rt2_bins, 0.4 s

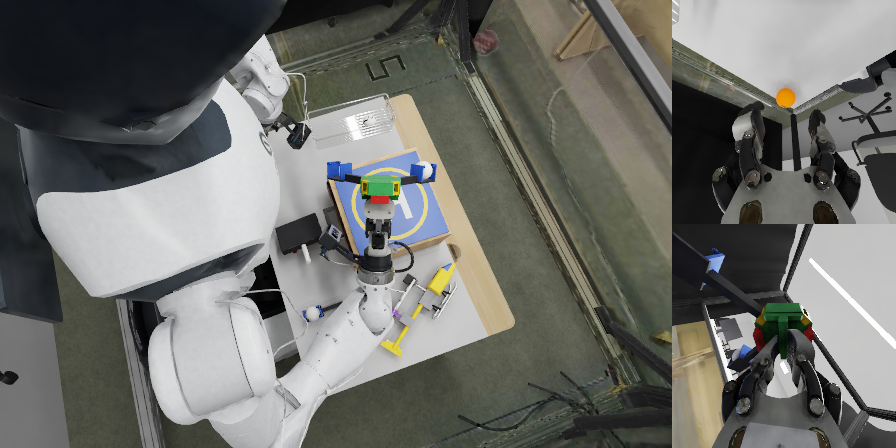R 304 -52 371, 26 79 56, -30 -49 82, 10. L 118 321 91, -17 14 -97, -72 -69 3, 60. Camera 145 -257 1072, 8 25 -96, 95 -32 0

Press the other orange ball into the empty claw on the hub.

0 128 128 128 128 128 128 255 124 134 121 133 128 131 128
